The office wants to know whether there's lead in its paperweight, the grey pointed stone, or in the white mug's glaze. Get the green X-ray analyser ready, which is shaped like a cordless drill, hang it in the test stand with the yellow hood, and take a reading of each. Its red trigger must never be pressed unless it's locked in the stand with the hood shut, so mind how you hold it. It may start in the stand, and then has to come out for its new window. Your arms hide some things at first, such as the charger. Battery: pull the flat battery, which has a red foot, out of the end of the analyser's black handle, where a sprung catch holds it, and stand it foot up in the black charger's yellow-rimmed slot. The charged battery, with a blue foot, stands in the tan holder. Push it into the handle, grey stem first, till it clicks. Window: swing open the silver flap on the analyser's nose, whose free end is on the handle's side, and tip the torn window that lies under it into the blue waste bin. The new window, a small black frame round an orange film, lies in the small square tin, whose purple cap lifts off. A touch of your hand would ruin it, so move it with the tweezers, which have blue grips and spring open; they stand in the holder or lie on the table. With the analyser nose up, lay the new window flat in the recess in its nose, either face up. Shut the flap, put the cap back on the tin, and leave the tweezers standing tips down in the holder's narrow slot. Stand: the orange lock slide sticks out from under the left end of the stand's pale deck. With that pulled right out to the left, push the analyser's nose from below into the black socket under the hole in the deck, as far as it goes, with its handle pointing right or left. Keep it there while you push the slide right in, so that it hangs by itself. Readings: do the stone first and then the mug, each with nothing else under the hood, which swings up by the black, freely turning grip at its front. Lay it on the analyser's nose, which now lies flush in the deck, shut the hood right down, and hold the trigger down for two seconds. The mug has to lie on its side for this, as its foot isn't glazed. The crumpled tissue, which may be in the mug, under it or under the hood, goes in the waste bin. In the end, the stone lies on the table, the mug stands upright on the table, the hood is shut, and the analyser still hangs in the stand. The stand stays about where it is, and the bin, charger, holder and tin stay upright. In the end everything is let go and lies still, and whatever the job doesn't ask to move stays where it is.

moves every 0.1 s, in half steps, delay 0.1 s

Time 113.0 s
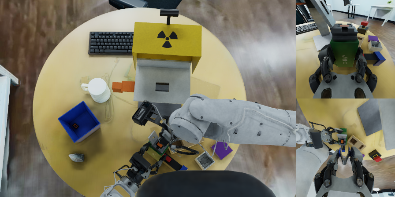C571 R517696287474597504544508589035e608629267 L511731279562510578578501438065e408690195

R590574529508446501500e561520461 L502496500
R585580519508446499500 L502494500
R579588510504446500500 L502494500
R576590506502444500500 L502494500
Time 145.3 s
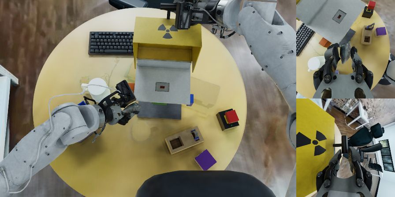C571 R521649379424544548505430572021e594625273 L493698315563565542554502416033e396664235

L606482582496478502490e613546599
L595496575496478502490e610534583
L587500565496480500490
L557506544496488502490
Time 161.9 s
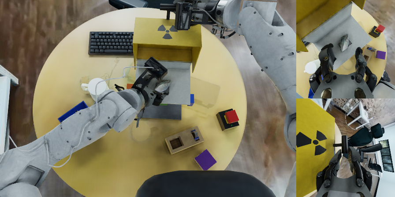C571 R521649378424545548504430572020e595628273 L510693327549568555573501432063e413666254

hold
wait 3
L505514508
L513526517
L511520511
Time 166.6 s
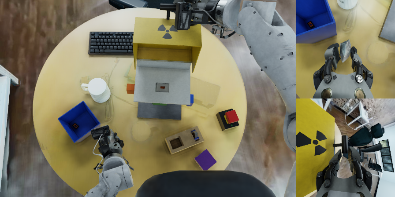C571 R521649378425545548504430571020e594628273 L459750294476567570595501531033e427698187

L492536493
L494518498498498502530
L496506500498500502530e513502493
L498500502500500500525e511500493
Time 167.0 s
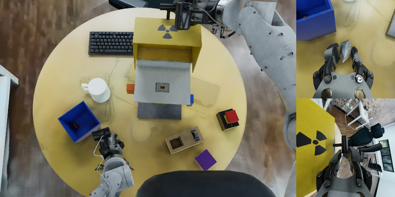C571 R521649378425545548504430571020e594628273 L459754294476568569595501532055e433699183

L496502498500498500507
L496502498
L496502498
hold
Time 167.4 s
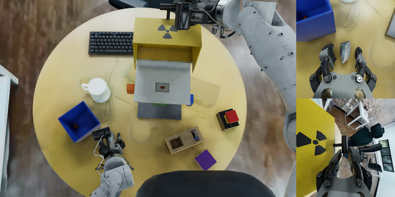C571 R521649378425545548504430571020e594628273 L459755294475568569595501532061e433699182

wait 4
L503486486
L508472473
L518458473502502498500e523490458
L520452477504502498500e540492453
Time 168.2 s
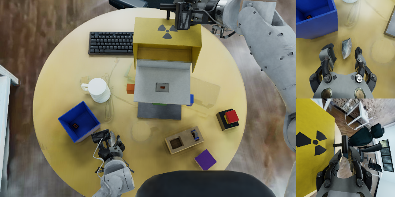C571 R521649378425545548504430571020e594628273 L460750290475567570595502532061e435698180

L518450523514498501510
L519446570524498504510
L530458605532498504515e573524546
L537474617534498505511e592524553
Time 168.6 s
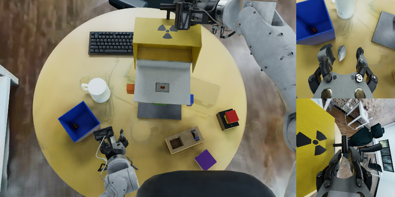C571 R521649378425545548504430571020e594628273 L464739302473554580594499533074e444700182

L523496618532494504517
L509502623534492507512
L475510610531482512516
L448514598529472518511e571498600
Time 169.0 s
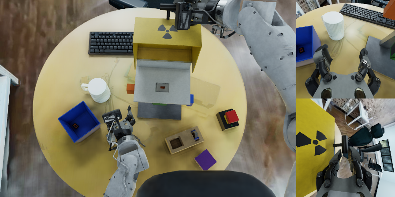C571 R521649378425545548504430571020e594628273 L465739326464531588592496539094e457703195

Re498500500 L464512555515480511509e539496565
Re498500500 L493510517e498500528
L477502514505484508500
Re498500500 L479500512505484508500e516496533
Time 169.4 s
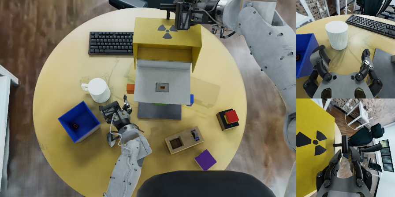C571 R521649378425545548504430571020e594628273 L458740333450520584586499551102e463703207

Re498500500 L497504508e499498518
L477500512505484508500
Re498500500 L479498512507484509500e517492535
L487504509502488502500
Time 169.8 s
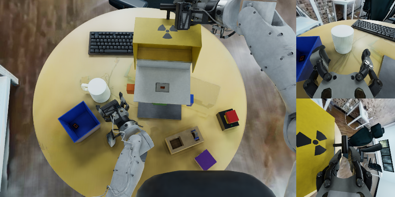C571 R521649378425545548504430571020e594628273 L454741335441516580581500559102e466702213

L483502507504488504500
L490500505502492504500
L498502504
hold
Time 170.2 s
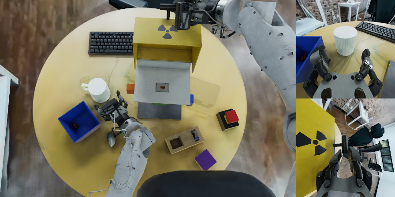C571 R521649378425545548504430571020e594628273 L452741335437514576577501564102e468700217

hold
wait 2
L491502511
L480504525
L469504534
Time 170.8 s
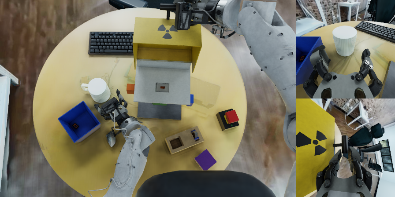C571 R521649378425545548504430571020e594628273 L451742338437514576577501563102e468700219

L467504536
L478504524
L482502521502498498500
L482504521
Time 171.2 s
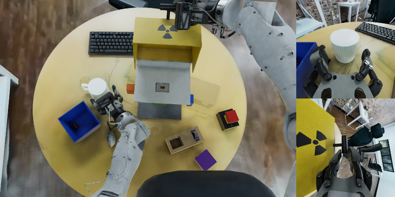C571 R521649378425545548504430571020e594628273 L446743343437514576577501564102e466699225

L482502521
L487502515
L487502511
L489502511
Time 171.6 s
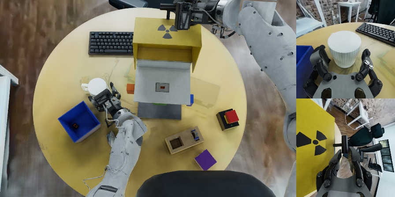C571 R521649378425545548504430571020e594628273 L444743346437514576577500564102e466698229

L487502511
L487500513
L489500511
L494500506500500500460
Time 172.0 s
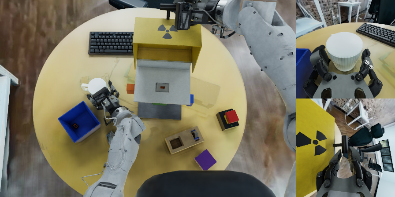C571 R521649378425545548504430571020e594628273 L442743349437514576577500564102e465697231

L496500502500500500460
L498500500500500500460
L498500500500500500460
L498500500500500500460
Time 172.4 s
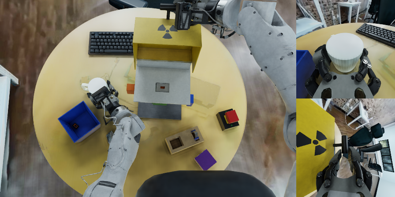C571 R521649378425545548504430571020e594628273 L442743349437514576577500564092e465697231

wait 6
L500478500
L500456500
L506428498500508506490
L514414497499516508490
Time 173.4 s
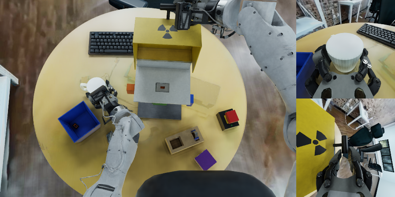C571 R521649378425545548504430571020e594628273 L441738348438516576578503563092e460699226

L529414484493534515490
L544420473486548523490e420522416
L551420464484552529490e426512420
L550422456480546527490
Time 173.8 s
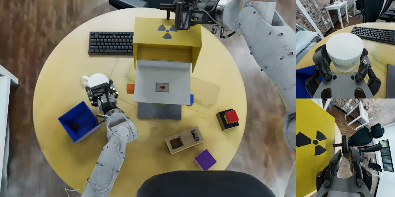C571 R521649378425545548504430571020e594628273 L449723344461519590591521535091e445703214

L549414458480546529490
L559410458478548530490
L560410456477544532490
L561410459480542531490
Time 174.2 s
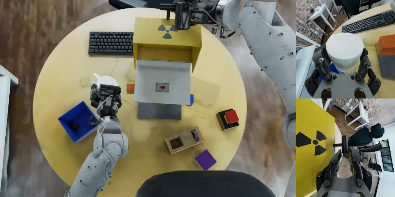C571 R521649378425545548504430571020e594628273 L460710334487533593590545497091e429700210

L567412463480544531490
L569416463477542532490
L573422469479540535490
L578426474479542535490
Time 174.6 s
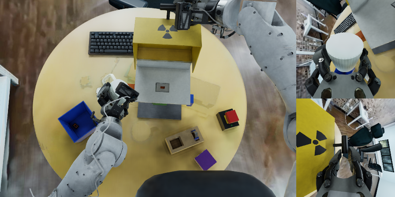C571 R521649378425545548504430571020e594628273 L474697325504552585570560460091e422695221

L582436482479540535490
L585440492479540533490
L588460505477538534490
L559474521474536554490e459216693
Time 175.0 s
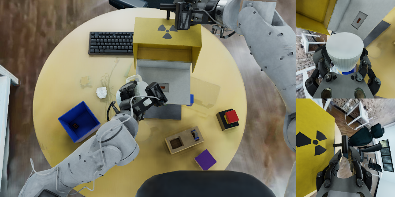C571 R521649378425545548504430571020e594628273 L495689320519567572542561433091e423677246

L557490542471534562490e542258654
L565492563473532562490e603308618
L566492577480526557490e636364579
L565500571482520549490
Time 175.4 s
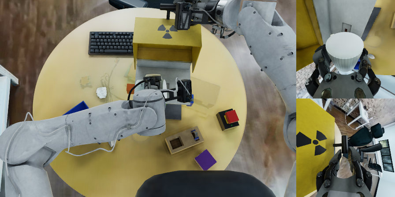C571 R521649378425545548504430571020e594628273 L509691327503586551500551414091e431644270

L544504550487512533490
L528502532492504519490
L511500519497500510490e538466503
L503494510e514474501
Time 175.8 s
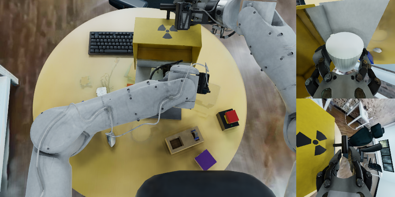C571 R521649378425545548504430571020e594628273 L516693333492589544486543411091e449635274

L497490508
L500494504
L500496504
L500496504
L500496504
L500496504
L500494504
L502496502
L502496502
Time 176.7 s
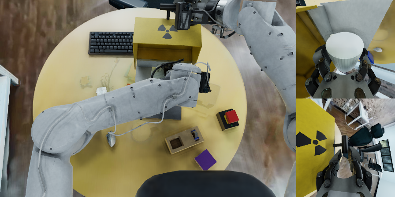C571 R521649378425545548504430571020e594628273 L516692334491589545486543411091e450632275

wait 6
L496510500
L494522498502500502490
L494528496
L498526496e502474500
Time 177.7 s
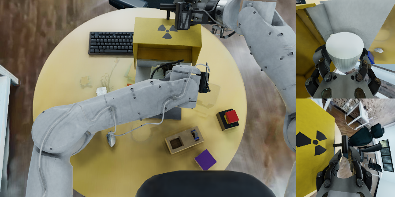C571 R521649378425545548504430571020e594628273 L515695334490588546486545412091e450632275

L500516498e502468500
L494500504
L498502500500500500514
L500502498498500500514
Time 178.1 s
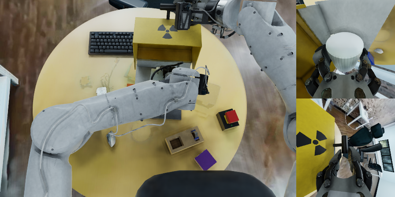C571 R521649378425545548504430571020e594628273 L515696334490588546486545412092e451629275

L498502498498500500511
L498504498
L500504498
L500504498
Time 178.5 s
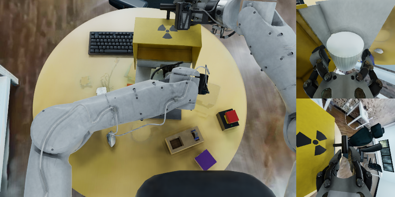C571 R521649378425545548504430571020e594628273 L515696334490588546486544411103e451628274

L500504498
L500504496
L500504496
L500504498
L500504498
L500504498
L500504498
L500504498
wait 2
L501482488
L504460478
L510434469
L511422463502500496500e493428491
L511450463502492476500e461438489
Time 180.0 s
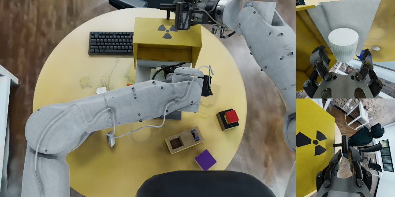C571 R521649378425545548504430571020e594627273 L517686327492590544487542410103e447625274

L500478470505484462500
Re498486498 L495502462499480456495
Re496484498 L504504454498478450495
L504508452496476448494e417518482
